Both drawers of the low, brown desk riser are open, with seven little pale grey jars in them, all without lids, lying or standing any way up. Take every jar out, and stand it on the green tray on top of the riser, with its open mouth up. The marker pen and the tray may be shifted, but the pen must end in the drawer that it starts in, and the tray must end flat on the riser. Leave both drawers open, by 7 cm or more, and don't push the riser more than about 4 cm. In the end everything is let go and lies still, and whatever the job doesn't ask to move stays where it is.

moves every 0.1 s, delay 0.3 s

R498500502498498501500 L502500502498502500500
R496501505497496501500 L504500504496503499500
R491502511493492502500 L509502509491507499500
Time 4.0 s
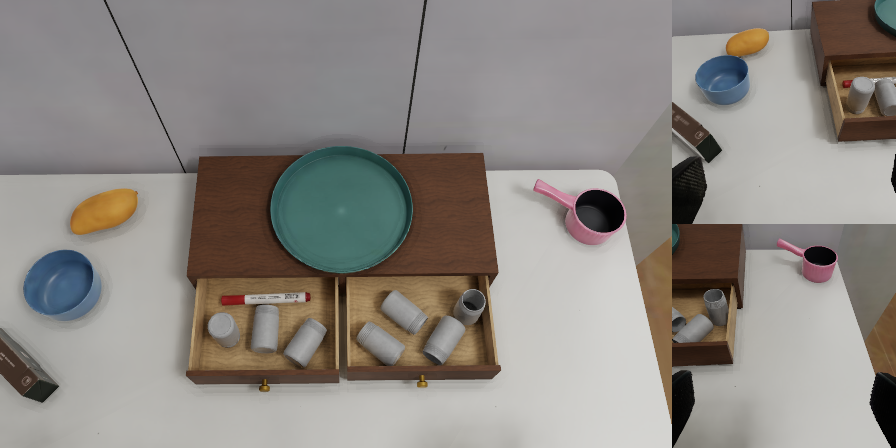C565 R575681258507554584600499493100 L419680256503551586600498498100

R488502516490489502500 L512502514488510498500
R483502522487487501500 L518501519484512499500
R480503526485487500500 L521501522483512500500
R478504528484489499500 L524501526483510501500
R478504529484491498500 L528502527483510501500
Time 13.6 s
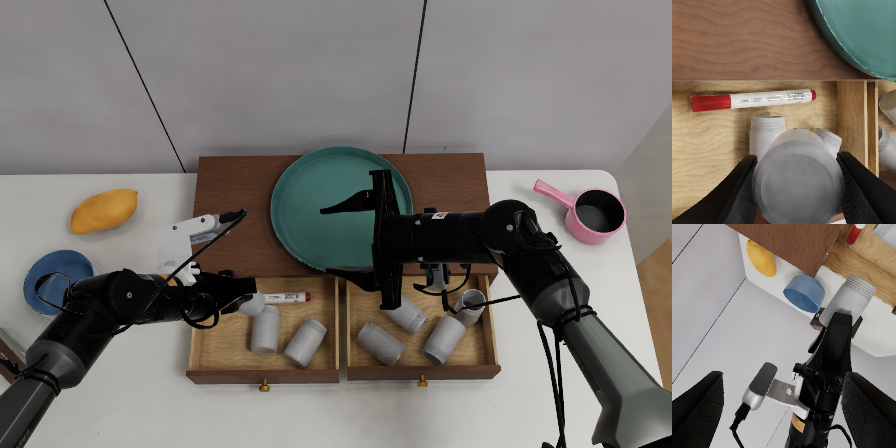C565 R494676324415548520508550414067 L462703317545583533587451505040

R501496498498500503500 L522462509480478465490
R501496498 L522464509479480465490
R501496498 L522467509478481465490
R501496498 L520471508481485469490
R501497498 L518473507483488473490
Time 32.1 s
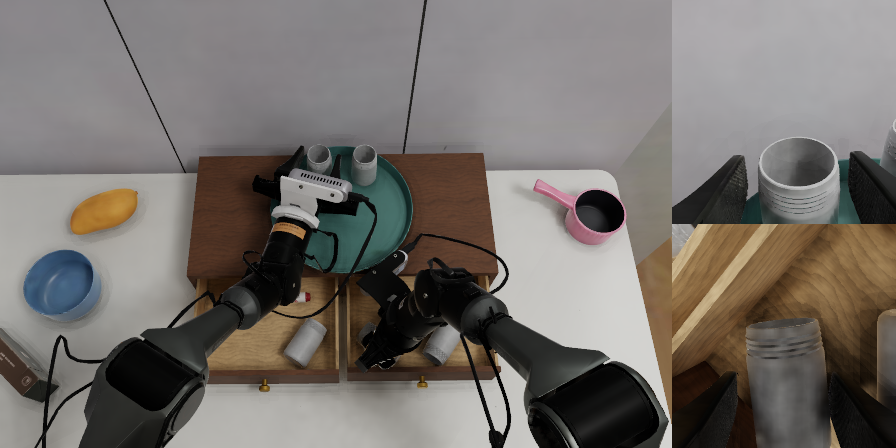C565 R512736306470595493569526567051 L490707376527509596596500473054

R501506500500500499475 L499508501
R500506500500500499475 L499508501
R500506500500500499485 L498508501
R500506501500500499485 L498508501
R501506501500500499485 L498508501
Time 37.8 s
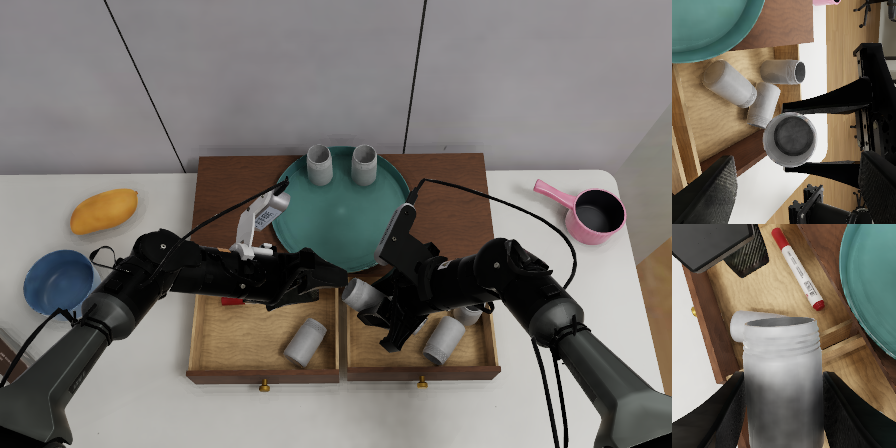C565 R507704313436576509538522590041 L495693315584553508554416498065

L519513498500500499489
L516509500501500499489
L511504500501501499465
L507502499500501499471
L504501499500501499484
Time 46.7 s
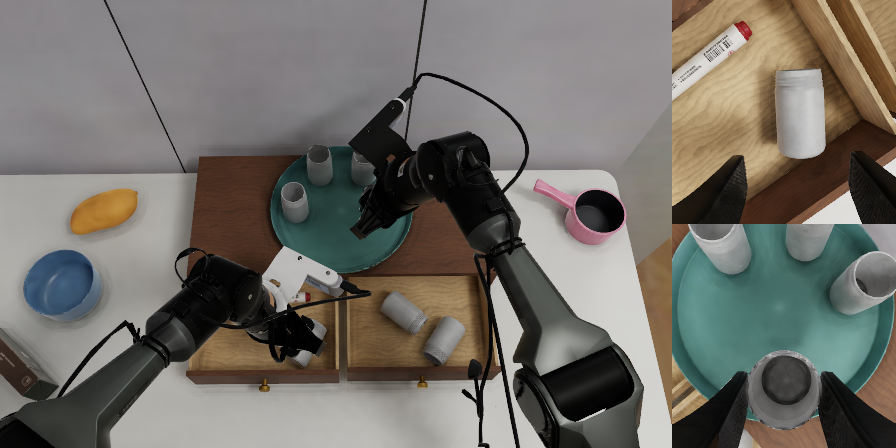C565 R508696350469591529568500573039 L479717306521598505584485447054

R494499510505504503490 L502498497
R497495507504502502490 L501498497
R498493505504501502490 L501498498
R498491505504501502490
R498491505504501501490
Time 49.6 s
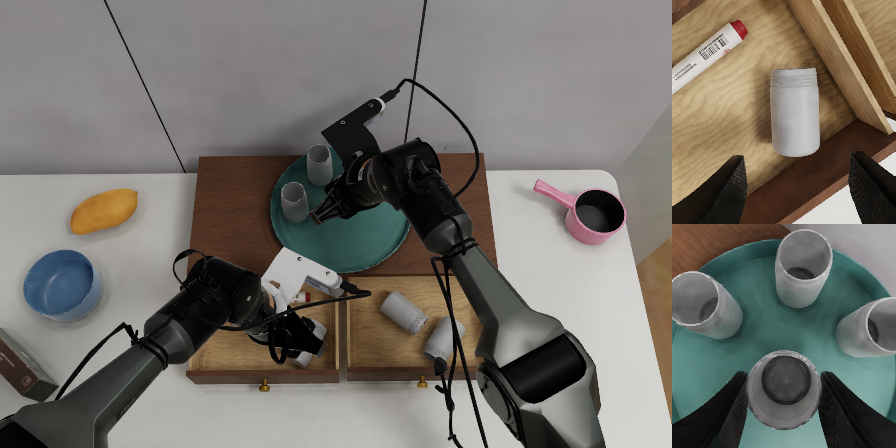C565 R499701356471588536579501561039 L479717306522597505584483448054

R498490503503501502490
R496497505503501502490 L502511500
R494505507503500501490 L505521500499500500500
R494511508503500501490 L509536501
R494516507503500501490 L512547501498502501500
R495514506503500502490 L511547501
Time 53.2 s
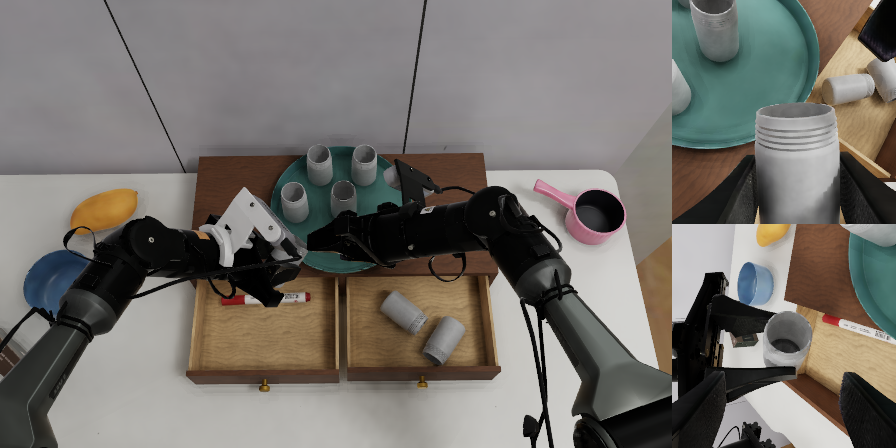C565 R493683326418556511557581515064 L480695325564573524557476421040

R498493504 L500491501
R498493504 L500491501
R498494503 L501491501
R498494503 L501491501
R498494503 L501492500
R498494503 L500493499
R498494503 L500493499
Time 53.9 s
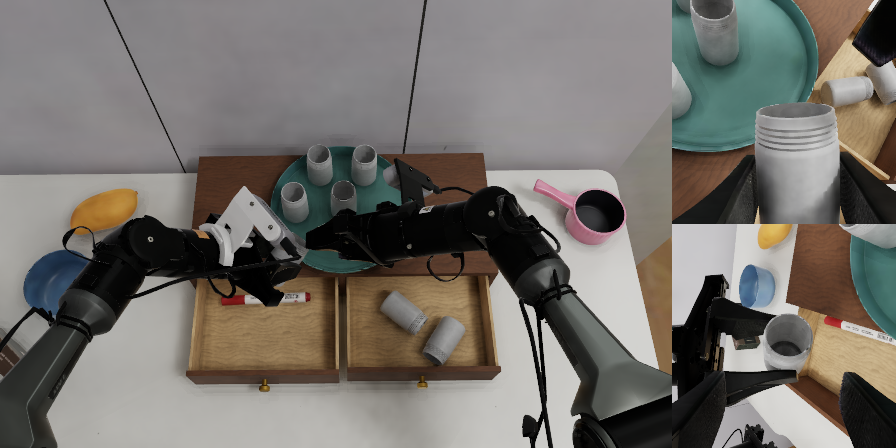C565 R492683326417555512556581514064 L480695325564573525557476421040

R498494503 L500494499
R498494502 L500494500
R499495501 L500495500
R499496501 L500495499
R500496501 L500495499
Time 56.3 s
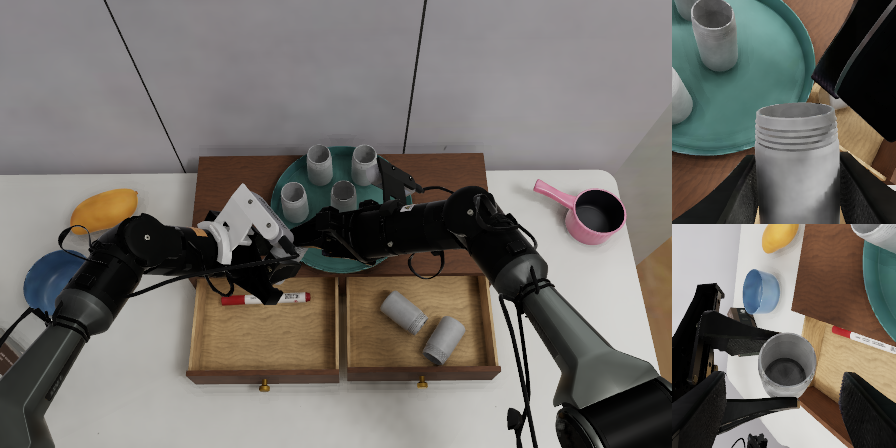C565 R486686328416554512555582514064 L480693325565572525556476421040

R492504503500500500466
R496502503500500500471
R499501502500500500484
R499500501500500500487
R500500501500500500487
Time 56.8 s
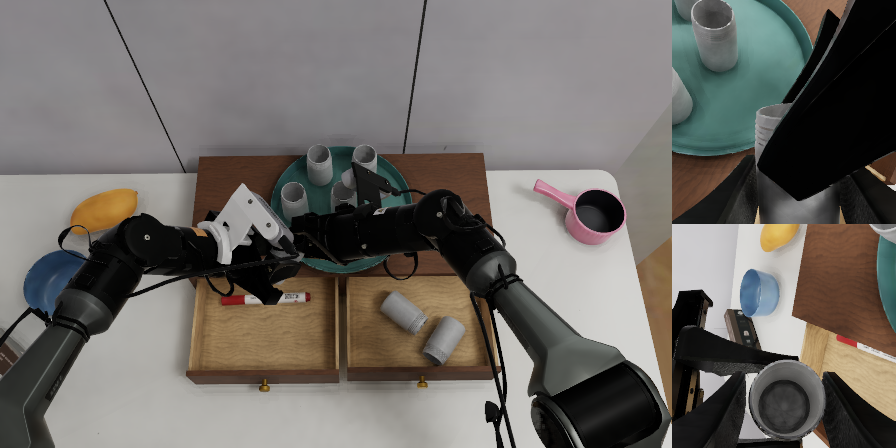C565 R479690329416554511555582514040 L480693325565572525556476421040

R500500501500500500487
L500500500500500500527
L500500500500500500527
L500500500500500500519
hold
hold
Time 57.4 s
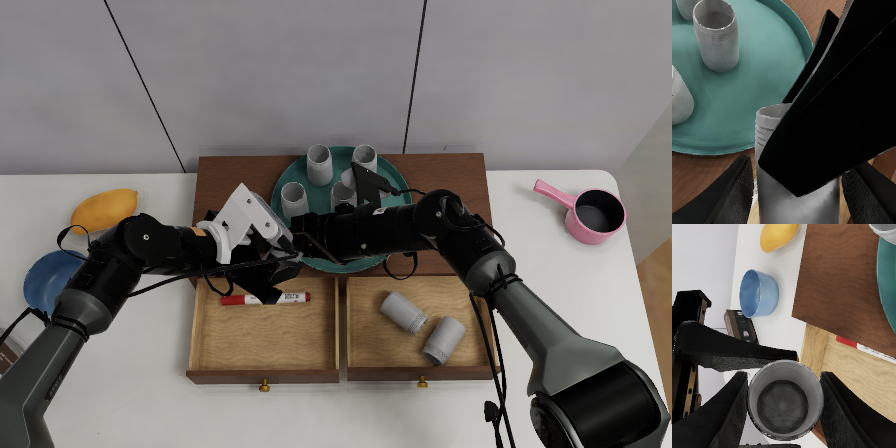C565 R479690329417554511555582515039 L480693325565572525556477421055

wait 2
L495495498501501501500
L490490496
R503499502502500499490 L481488488504507506500
R506498504504500498490 L472489481507512511500
R513495508508500495490 L474502474511521518500
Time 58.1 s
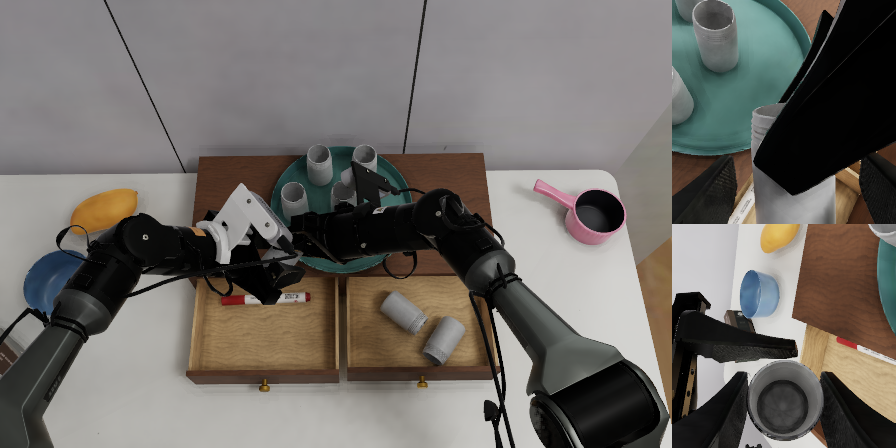C565 R479690330416554511555582515039 L479692325565572525556476421066

R519491512513500493490 L478514471514528523500
R526489517518499489490 L487529472514533525500
R532488522522499487490 L495536473513535526500
R537490525524499484490 L510537478511536525500
R540491527525499482490 L521536483510537524500
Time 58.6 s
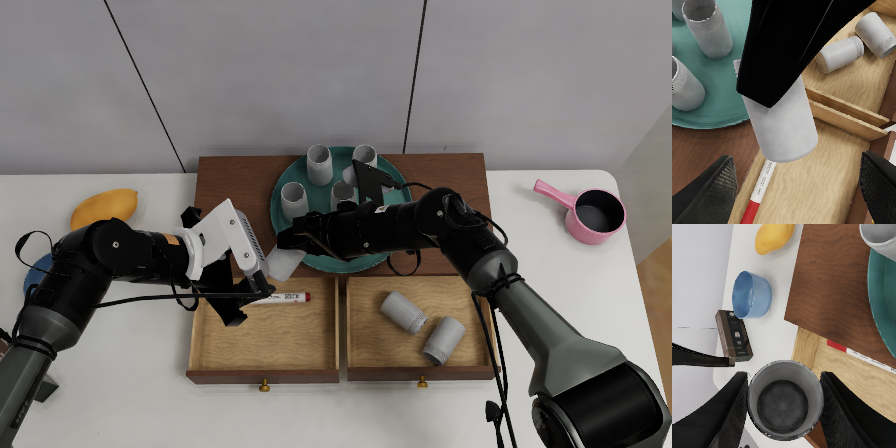C565 R481690331419557514558579521039 L471688318558579522539497408066

R542492528525499480490 L533535488510537524500
R542493528525499480490 L539533492511537523500
R542495528525499479490 L547531495512535522500
R542496528524498479490 L551531496512534521500
R542502527522498478490 L556530498514531520500
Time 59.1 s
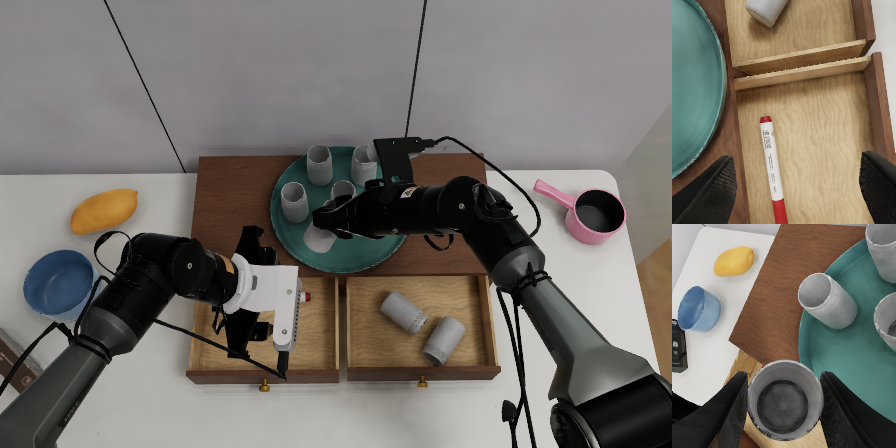C565 R495688340431566530571555543039 L479700311539591511486518403066

R542506525521497478490 L558529499515530519500
R537513523518497480490 L559527501516526517496
R532518520515498482490 L558524502517522515500
R523521515510499487490 L549520503516517511500
R517524511507499490490 L541516504514512509500
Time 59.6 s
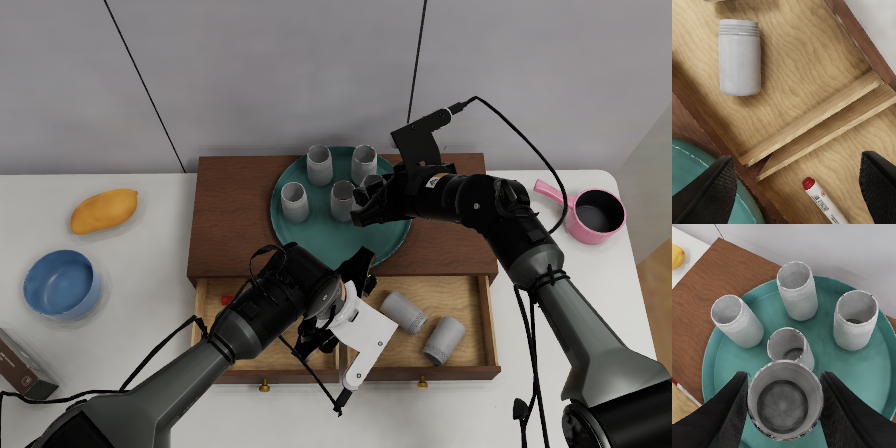C565 R509689351447570548579520558039 L503710310521597515440525424065

R511520506504500494490 L527512504510508506500
R507515504502500496490 L517509504507504505500
R505508503 L507507503504502503500
R504504502 L502506502503501503500
R504502501 L499505501502500502500
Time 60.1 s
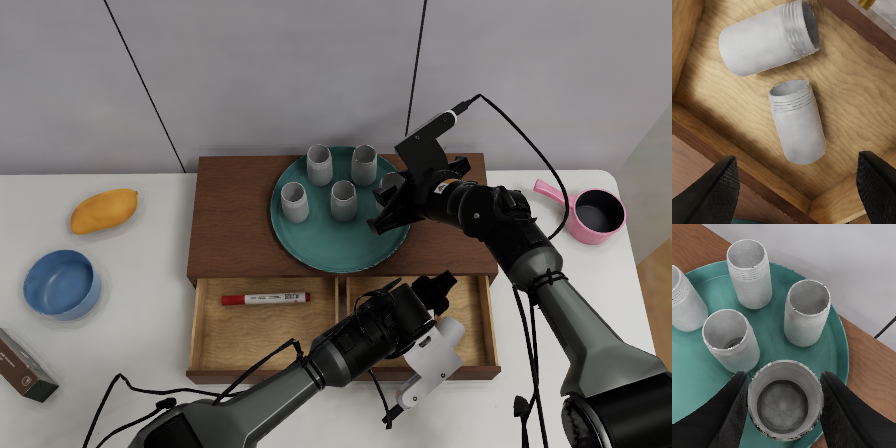C565 R515697356456571554578501562039 L522715311515595529423529444062

R504501501 L498506501
R504502502 L499506500
R504502501 L499506500
R504502501 L499506500
R504502501 L499506500
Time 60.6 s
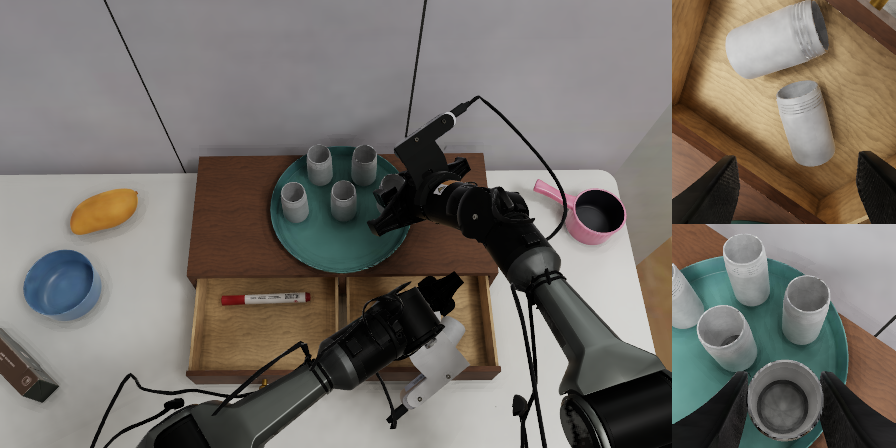C565 R515698356456571555578501562039 L523715312514594531422530445062

R504502501 L499506500
R504502501 L499506500
R504501501 L499506500
R503500501 L499506500
R502500501 L499505500
L500502500
hold
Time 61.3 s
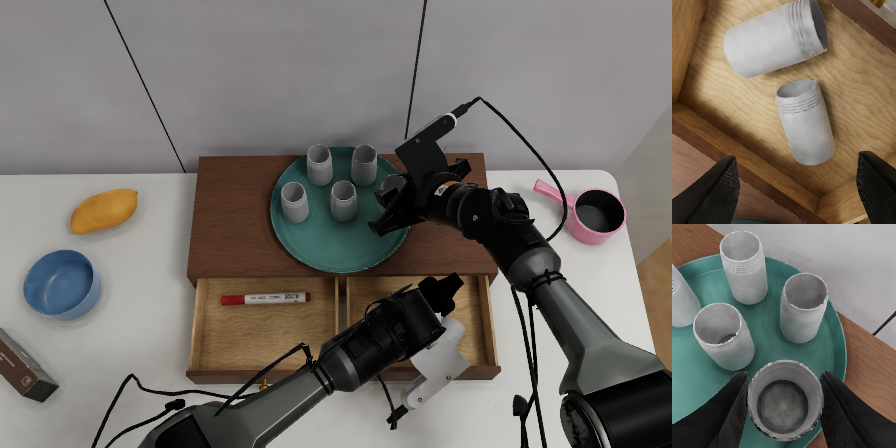C565 R516698356457571555579500562039 L523716312513594531422529445062

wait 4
R499504505 L502508503500501500500
R496509510501500501490 L503516506499501501500
R495519511 L504531511
R495524510 L505540516499501502500
R496522507500501501490 L506538517
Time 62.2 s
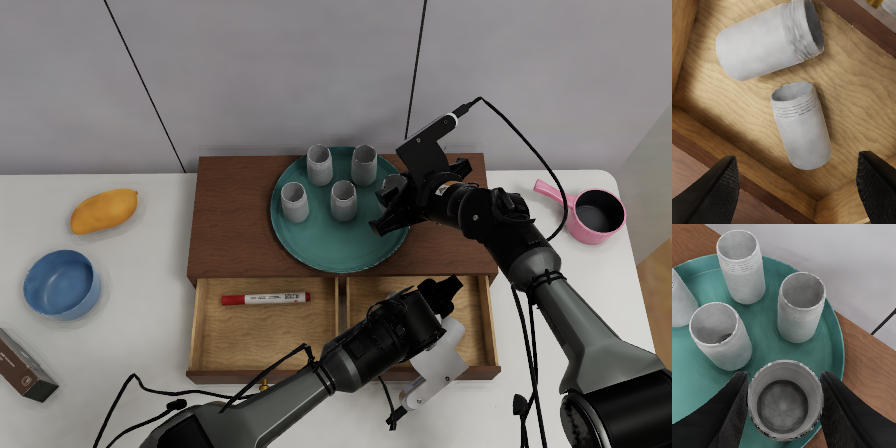C565 R516698356457571555579500562039 L523717312512594531421529445062

R498519503 L504532517
R498512501499501500516 L503521515
R498505500500500500516 L503513512
R498501500500500501512 L502505509501500498492
R498501499 L501501507501500498492
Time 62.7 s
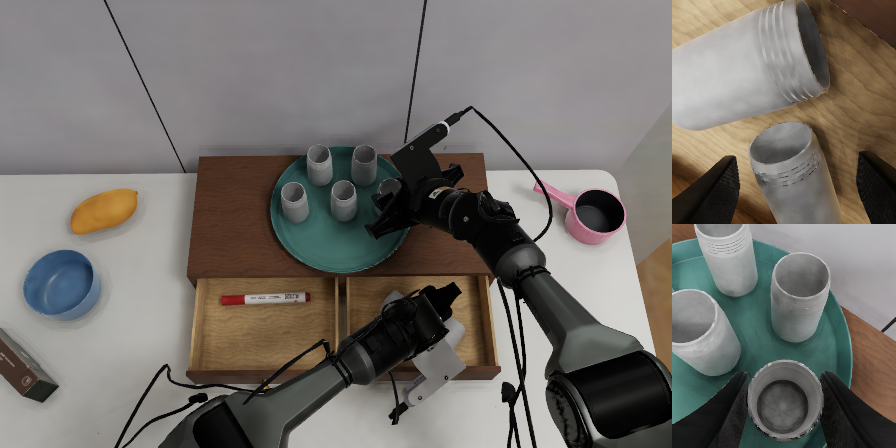C565 R515707359457571556579500561039 L525734315509595529420524445062

R498501499 L500500505501500499495
R498501499 L499500504
R498501499 L498500503
R498501499 L498500503
R498501499 L498500503500500500472
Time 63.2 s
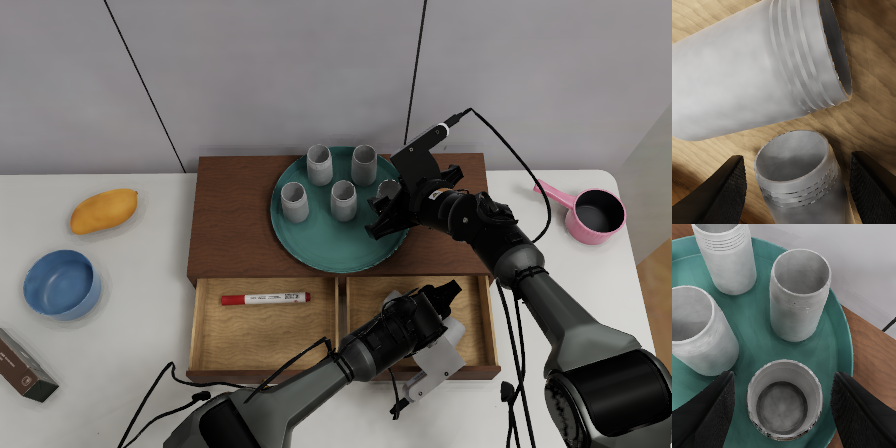C565 R515708360457571556579499562054 L526737317511595530420526446055

R498501499 L498500503500500500472
R498501499 L498500503500500500483
R498501499 L498500503500500500483
R498501499 L498500503500500500484
R498501499 L498500503
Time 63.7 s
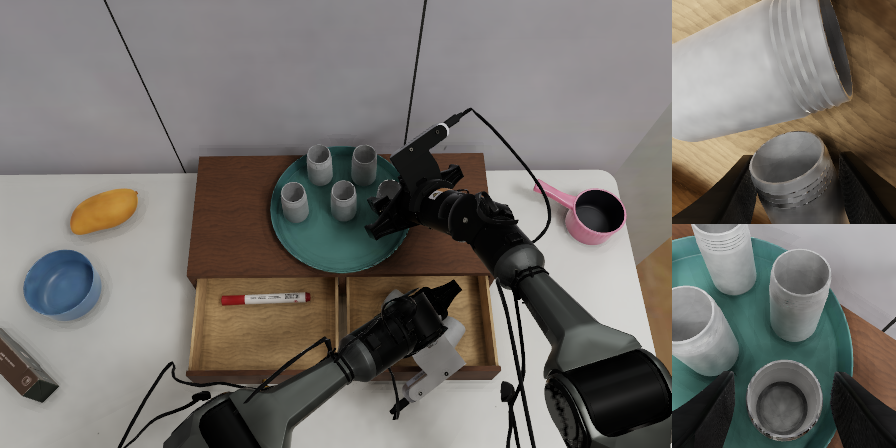C565 R515708360457571556579499561054 L526737317511595530420526446043

L498500503
L499500502
hold
L498490500
L498480498501499499490
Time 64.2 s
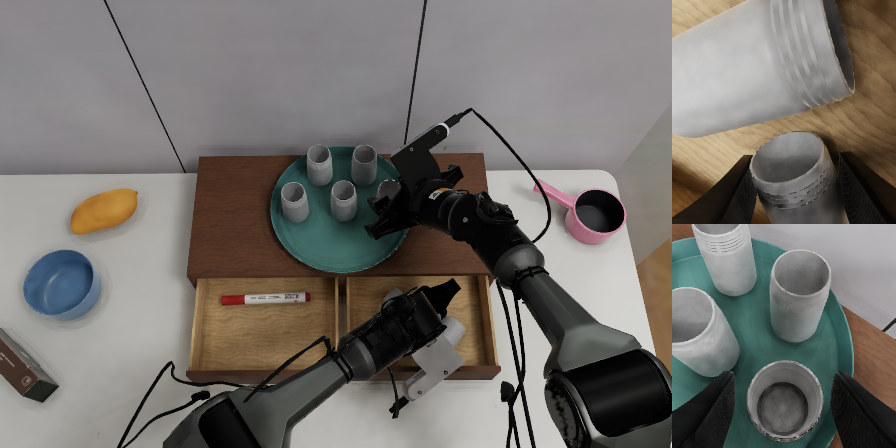C565 R515708360457571556579500561054 L526737318511595530420527446043

L494463495503497498490
L491447492506495496490
L482442492510491494490
L477444494514488493490
R504491495500499499500 L474455496516487490490
R507482491 L471463498516487489490
R518476478501493493500 L468470502515488485490
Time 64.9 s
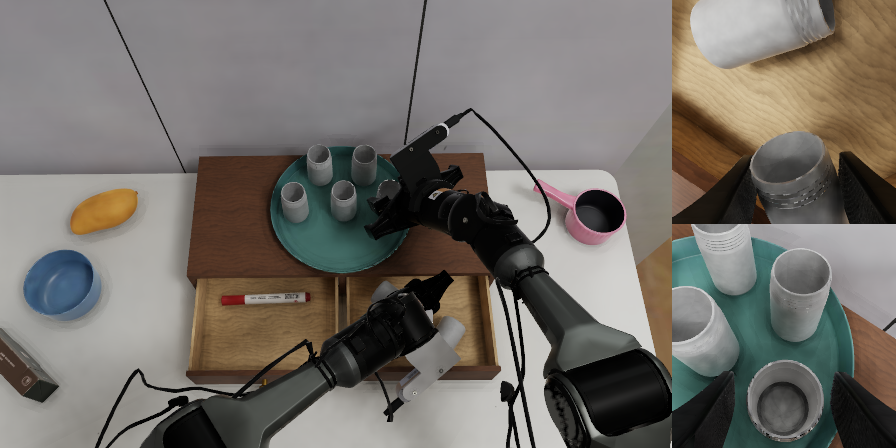C565 R515708360457571556579500561054 L520722316511592537425533443043

R530472467502488487500 L465474505514488483490
R543481457503480478500 L463477506512489479490
R550492452503474472500 L460479507509490476490
R552504449502469469500 L458480508504489470490
R552511449500467468500 L457480508501489465490
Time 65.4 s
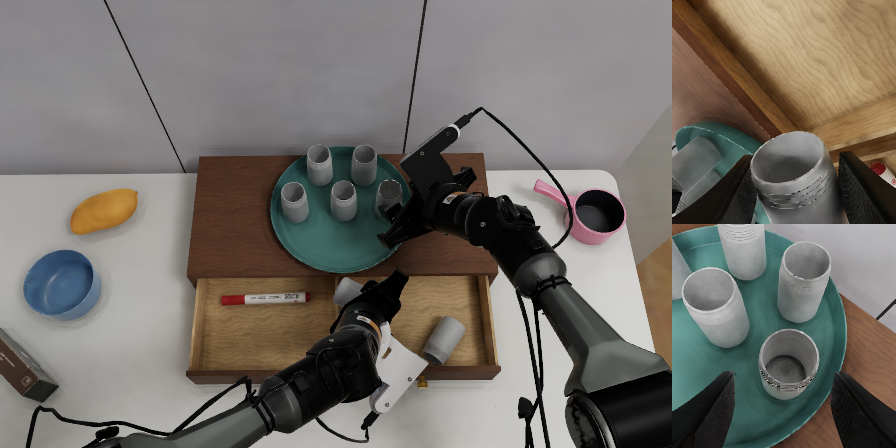C565 R520702352458574553574495567054 L506711315516580558442555440043

R542514451498465469500 L461480509495488461490
R534515453497463470500 L466480510491488460490
R520516457495460472500 L474479512487488459490
R510517460493459473500 L480479514485488459490
R500517464492459473500 L489481517482488458490
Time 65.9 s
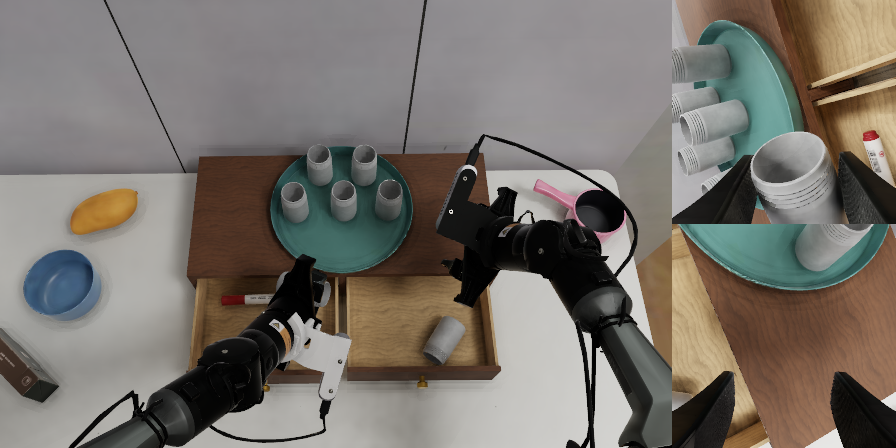C565 R539704333469587538534473590054 L488705319536567564480573435043

R493518467491459474500 L496483519480490459490
R488517471491459473500 L505483523481491458490
R485516474491460473500 L511482527482492457490
R482513477492461473500 L515481529485493457490
R481512478492463473500 L517480530486493456490
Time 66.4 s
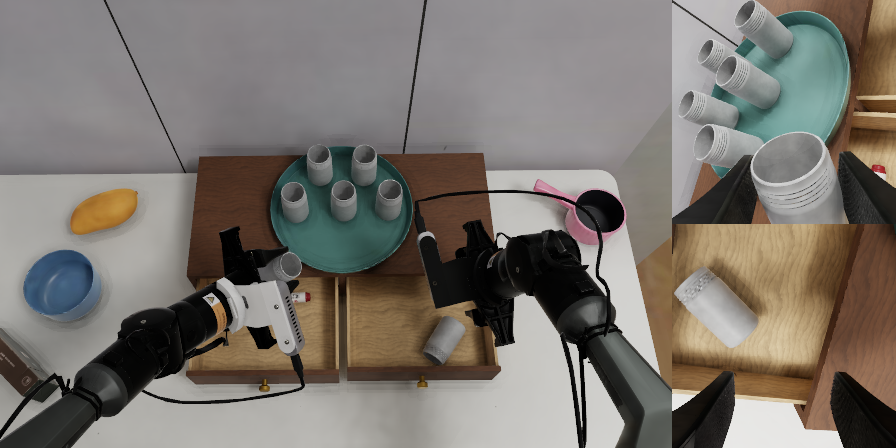C565 R541711318486598517473480594054 L480700326559554560531554422043

R483510483494468476500 L515487527490494462490
R485508486496472479500 L513494524492495467490
R490504491498480484500 L508500517496496478490
R494502494499485488500 L505503512499497486490
R499500498499492493500 L502499508501498493490
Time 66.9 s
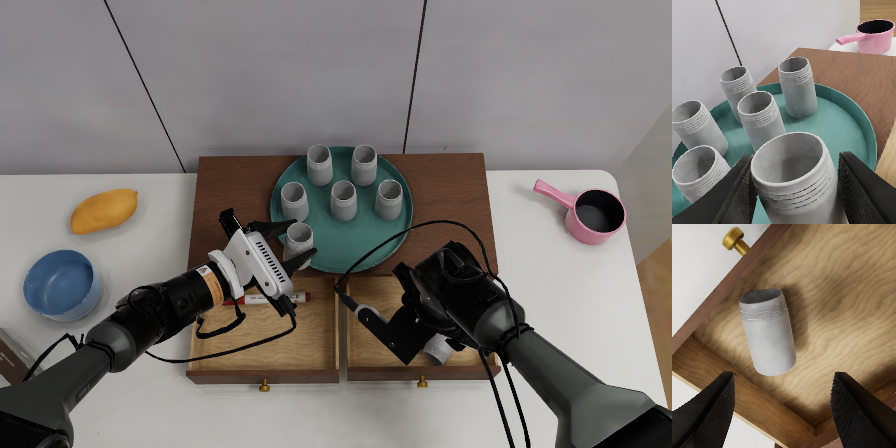C565 R532717309513599507427505569054 L485698336576529558557512419043

R501499500500495495500 L501495505502499496490
R502498501500497497500 L501492504502499497490
R503498501500498497500 L501491504502499497490
R503498501500498497500 L501492504502499497490
R503498501500498497500 L500493504
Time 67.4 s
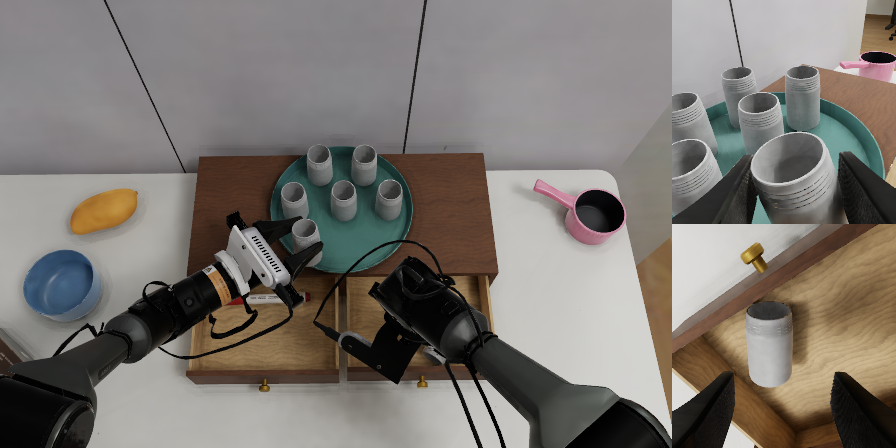C565 R529718307522597509419513557054 L487701338578521559560501420042

R503498500500498497500 L500493504
R502498500 L500493504
R502498500 L501493504
R502498500 L501493504
R503498500 L500494503
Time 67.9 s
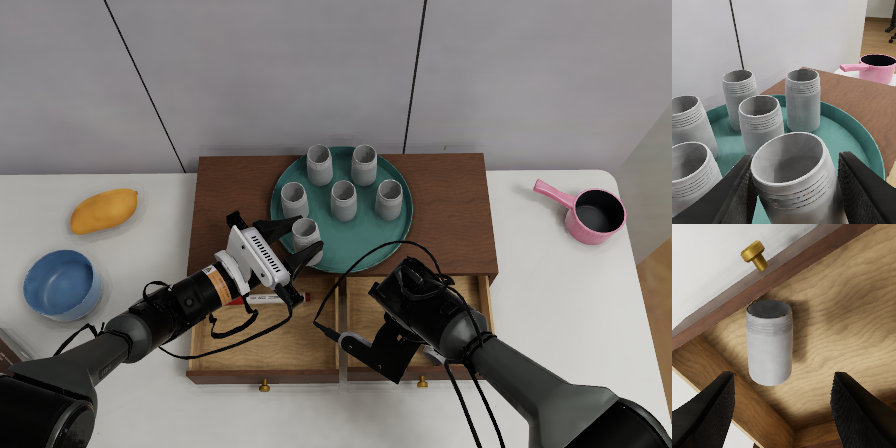C565 R530718307522597509419513557054 L487701338578520559560501420042

R503498501 L500494503
R502499501 L500495502
R502499501 L501495502
R502499500 L501495502
R502499500 L500495502
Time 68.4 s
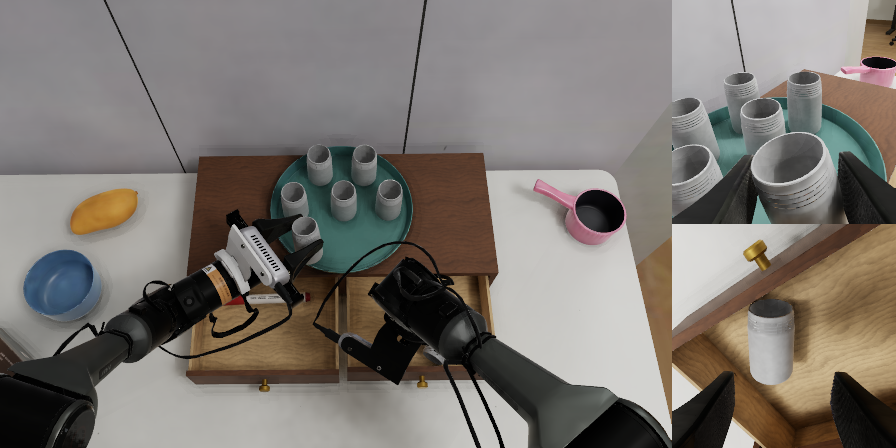C565 R530718307523597509419514557054 L487701339578519559560501420042

R502499500 L500495502
R502499500 L500495502
L500495502
L500495502
L500495502
L501495502
L501495502
L500495502
L500495502
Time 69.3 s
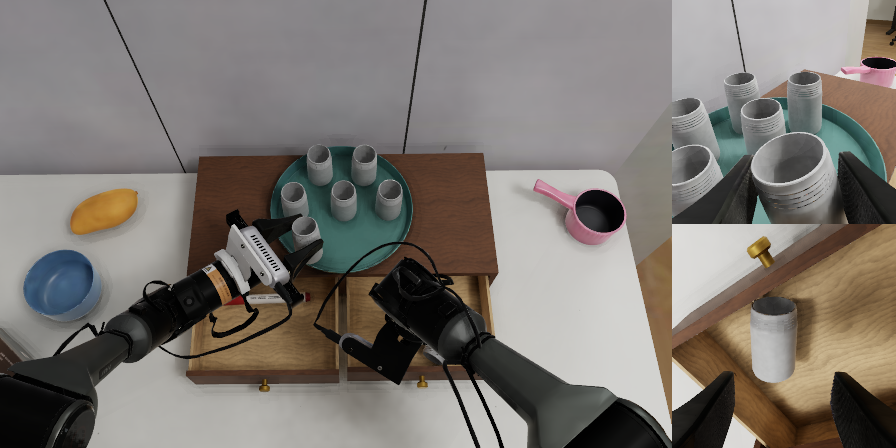C565 R530718307525597509419515556054 L487701339578519559560501420042

R502508501498501499500 L503496504504500501490
R505516501496501497500 L506497506507500502490
R512532500495502496500 L509501509512500504490
R516543500494503495500 L513505509515500506490
R517543501496503497500 L513510507514500505490
R515539501497503498500 L511513506512500504490
R511529501 L507511504508500501490
R509522502 L505509503505500500490
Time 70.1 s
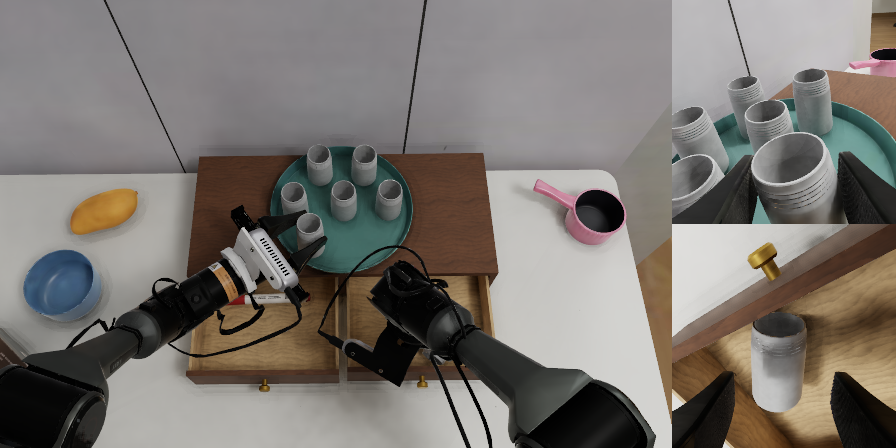C565 R533728307530595503419523554054 L489703341577517561560514421042

R506513501501502501492 L504502502503500499517
R505507501501502501492 L503499502501500499517
R503504500 L503499501500500500512
R503503500 L503497501
R503503500 L503498500
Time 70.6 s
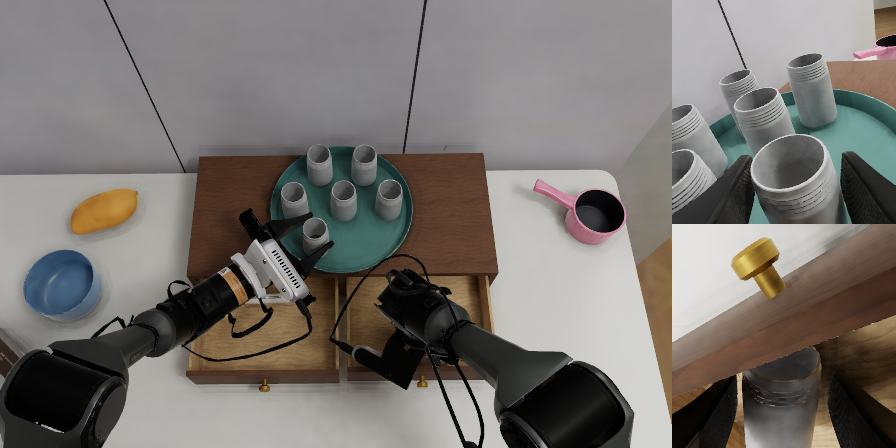C565 R536737307531595501420526554049 L490708343577514562559522422051

R503503500 L503498500
R503503500501502500479 L503498500
R503503500501502500479 L503498500
R503503500500502501487 L503498500
R503503499500502501487 L502498501
R503503499500502501487 L501498501
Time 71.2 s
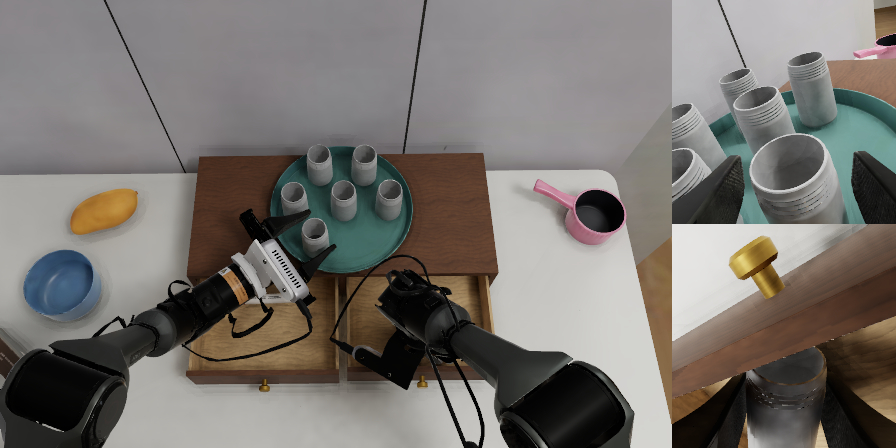C565 R536737307531595501420525554040 L491708343577514562559522422057

R503503499 L494493497
R502503499 L488487493
R502493500501503502490 L477477485
R502483500503504503490 L469470478
R498470504509510509490 L468467477
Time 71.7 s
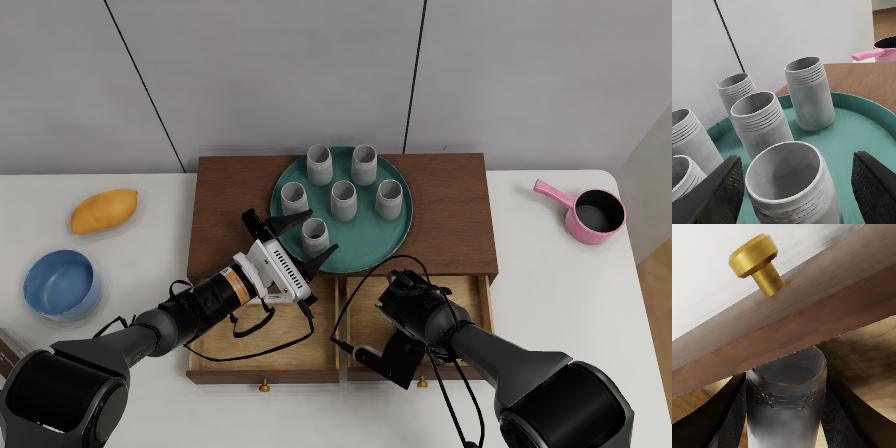C565 R536737307531595502420525555040 L491707342577513562558523422057

R494461507514515515490 L472467479
R490460511519522522490 L480475484
R486463515522527527490 L487483489
R484468518523529530490 L492494493
R484470519523531532490 L495500496
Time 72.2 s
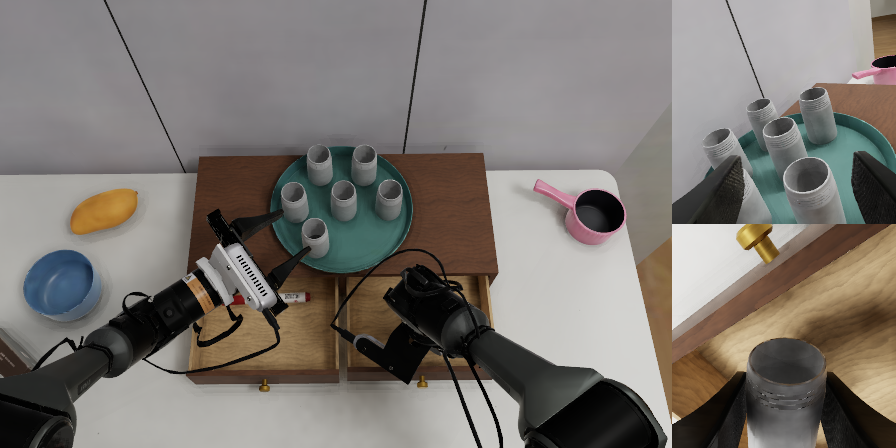C565 R535728309523597509423513562040 L481693335577512562559523423057

R484472520521531533490 L496503497
R483473521519531535490 L497504497
R483474522517530536490 L497504497
R483474523516530537490 L497503497
R484474523514530539490 L496503498
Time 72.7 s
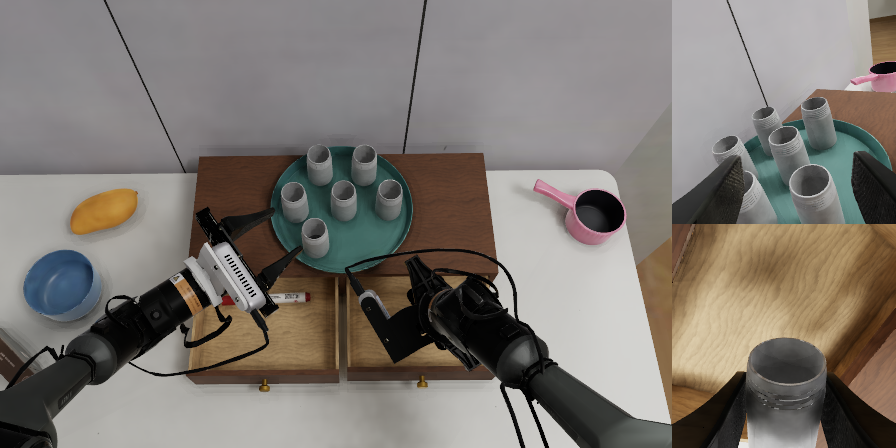C565 R530717314497595531450471582040 L479689334577512562559523422057

R484474524513529540490 L496503498
R485475524511528541490 L497503498
R485476525510527542490 L497503497
R486477525509525542490 L497503497
R487479525508524544490 L497503498
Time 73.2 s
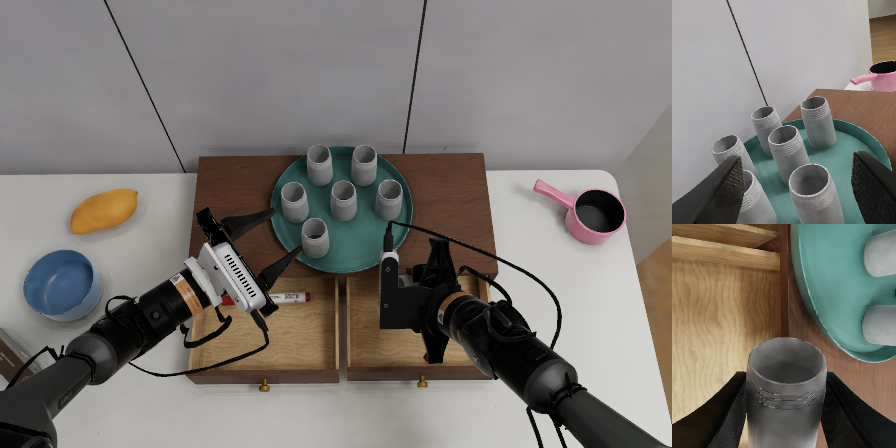C565 R522709323471578556509444582040 L479689334577512562559523422057

R484481523506520545490 L497503498
R485480523506518544490 L496503498
R486480522506516544490 L496503498
R486480522506515544490 L497503497
R489485519506512539490 L497503497
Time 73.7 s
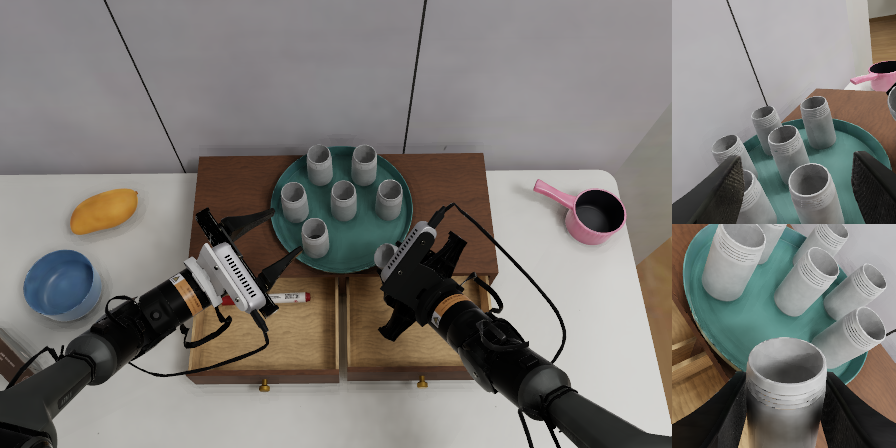C565 R515703331456552573561458567040 L479689334577512562559523422057

R491490516505509534490 L497503497
R495495511504506523490 L497503498
R498498507504504516490 L497502498
R500496504503503509490 L497502498
R502493503503503506490 L497502498
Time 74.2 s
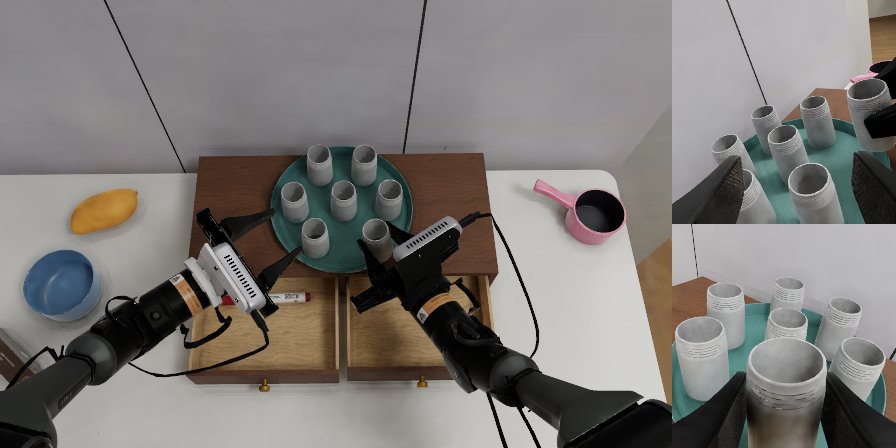C565 R509701339451526583585492553040 L479689333577512562559523422057

R503492502502502505490 L497502499
R503492502502502504490 L498502499
R503492502502502504490 L498502499
R503493502502502503490 L498502499
R503493502502502503490 L498502499
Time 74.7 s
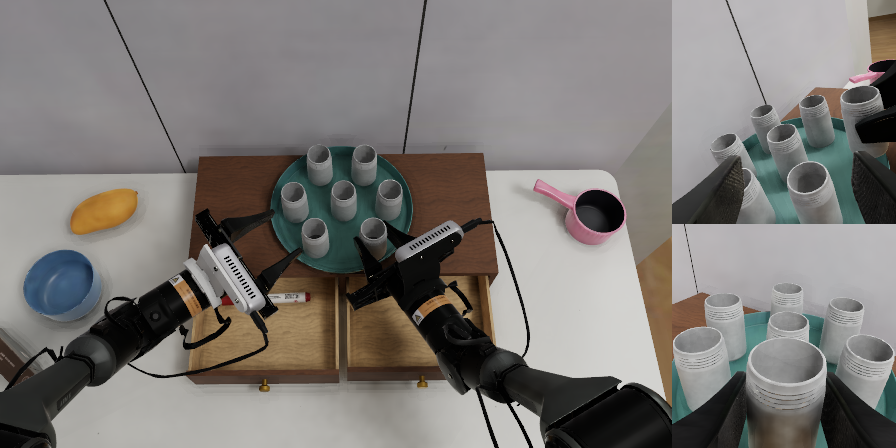C565 R508702340451521584586498551040 L479690333577513562559523422057

R503493502502502504490 L498502499
R503493502502502504490 L498501499
R503493502502502504490 L498501499
R503492502502502504490
R503492502502502504490
R503492501502502503490
R503492502502502503490
R503492502502502503490
R503492501502502504490
R503492501502502504490
R503492502502502504490
R503492502502502504490
R503492501502502503490
R503492501502502503490
R502492501502501503490
R503492502502501503490
R503492502502502504490
R503492502502502504490
R501494506503502504490
R498496510503501504490
R496502513503501504490
R497506515503502504490
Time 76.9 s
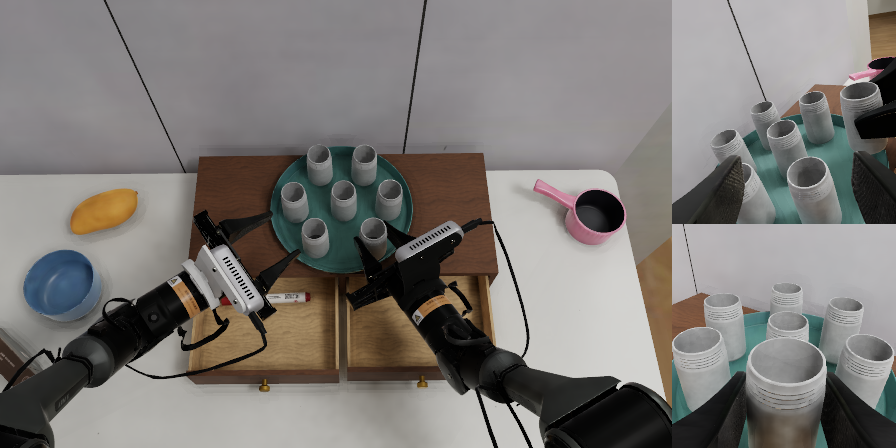C565 R508702340451521584586498551040 L479690333577514562559522422057

R498508512503502504490
R500508509503501504490
R502504507503502504490
R503501505503502504490
R503497504503501503516
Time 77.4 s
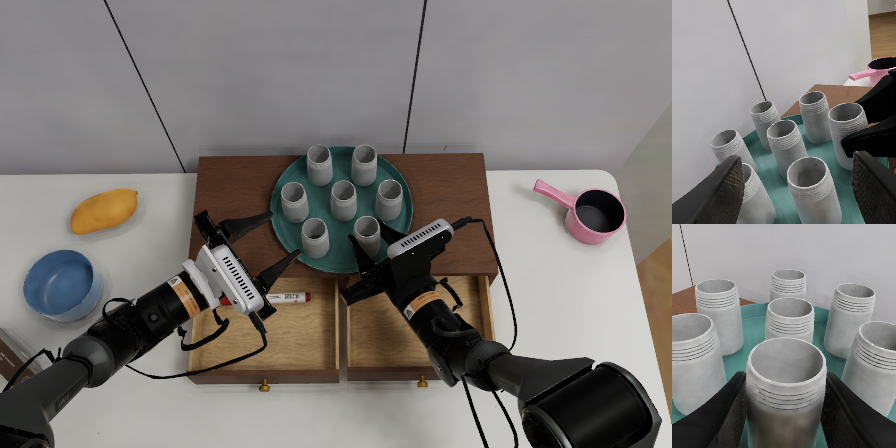C565 R506708343451521584586499551040 L479690333577514562559522422057

R504496503502501503516
R503496503502501503511
R503494503502501503500
R503493503503502503500
R503492503503502503500
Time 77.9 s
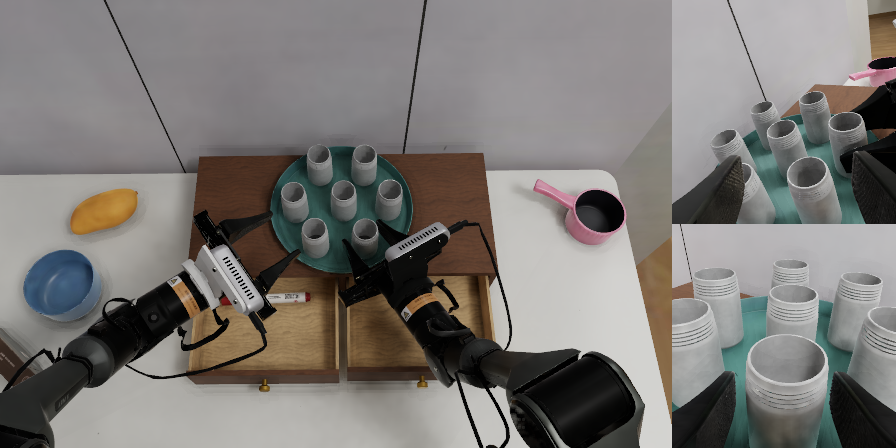C565 R505711344450520584586499551053 L479690333577514562559522422057

R503491503503502503500
R504492504502502503500
R508485498502502503500
R512479492503502503500
R518468480502502503500
